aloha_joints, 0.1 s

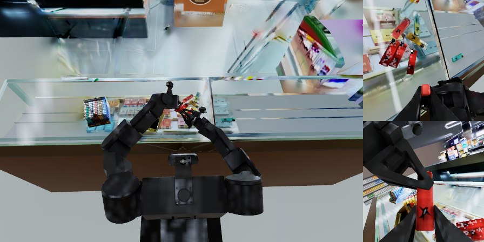R joints -26 19 37 -74 -53 28 -3, 515 -19 124, 60 78 17, 77 -51 -37, 23. L joints 51 -16 -49 86 74 34 -63, 542 1 155, 31 -59 -74, -28 -80 52, 9. Camera -146 20 1181, 49 -2 -87, -3 -100 1
[0.892, -0.288, -0.863, 1.492, 1.292, 0.586, -1.103, 0.09, -0.452, 0.330, 0.648, -1.291, -0.918, 0.496, -0.056, 0.23]

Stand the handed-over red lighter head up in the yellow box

[0.892, -0.282, -0.862, 1.491, 1.290, 0.588, -1.103, 0.00, -0.452, 0.330, 0.647, -1.291, -0.917, 0.496, -0.056, 0.42]
